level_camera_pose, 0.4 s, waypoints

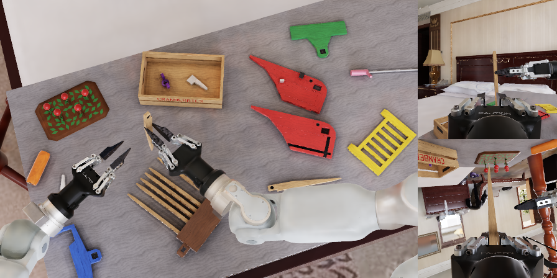R -125 1132 415, -73 5 69, -68 -16 -71, 17. L -189 1174 384, 71 -8 70, 70 1 -72, 23. Camera 1458, 0 95 33, 100 0 0
R469783354427505569432484429017 L453793346571492570570501428023

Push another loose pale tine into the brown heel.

R465782355430500571430480431000 L453793346571492570570501428024
